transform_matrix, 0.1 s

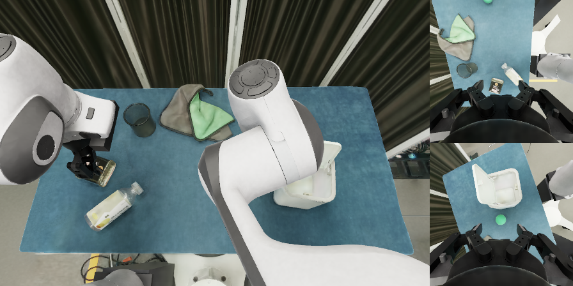R 368 -147 269, 8 -25 -96, -94 30 -16, 85. L 330 246 315, 1 -1 -100, -100 2 -1, 85. Camera 124 -21 869, 39 1 -92, 3 -100 0
right matrix: -0.334 -0.939 0.083 0.368 -0.919 0.305 -0.252 -0.147 0.211 -0.160 -0.964 0.269; gripper: 0.085
left matrix: -0.021 -1.000 0.008 0.330 -1.000 0.021 -0.008 0.246 0.008 -0.008 -1.000 0.315; gripper: 0.085

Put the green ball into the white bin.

right matrix: -0.382 -0.921 0.070 0.394 -0.890 0.347 -0.297 -0.125 0.249 -0.176 -0.952 0.202
